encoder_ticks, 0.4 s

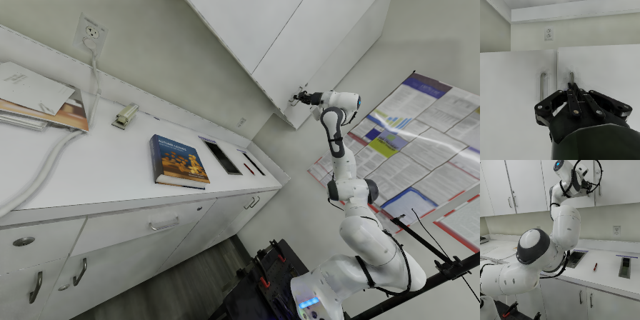R joints -72 82 129 -84 -111 116 20, 740 -281 591, 93 -14 -35, 15 99 0, 9. Camera 241 692 357, 46 -84 -29, -60 -53 60
1228,2982,3514,1092,782,3370,2280,9

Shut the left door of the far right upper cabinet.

1240,2963,3507,1121,807,3354,2262,36
